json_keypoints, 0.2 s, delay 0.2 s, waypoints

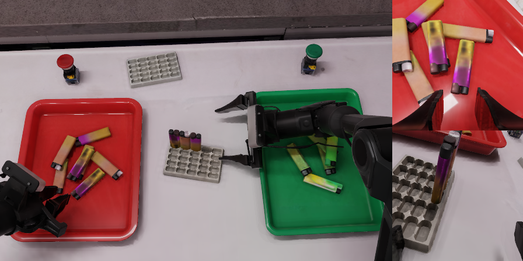R 386 -80 33, 12 88 -46, 97 0 24, 100. L 260 255 59, 51 -45 -74, -60 -80 7, 30. Camera -2 0 871, 43 -2 -90, -6 -100 0
{"right": {"points": [371.7, -185.2, 88.8, 327.7, -79.6, 19.0, 443.8, -80.0, 47.6]}, "left": {"points": [199.5, 308.9, 147.3, 245.3, 235.3, 60.7, 275.4, 275.2, 57.1]}}

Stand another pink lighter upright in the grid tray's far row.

{"right": {"points": [371.9, -186.2, 87.4, 327.4, -82.2, 15.5, 443.8, -82.0, 43.3]}, "left": {"points": [211.3, 299.5, 133.2, 251.8, 224.6, 44.4, 287.7, 264.7, 43.4]}}
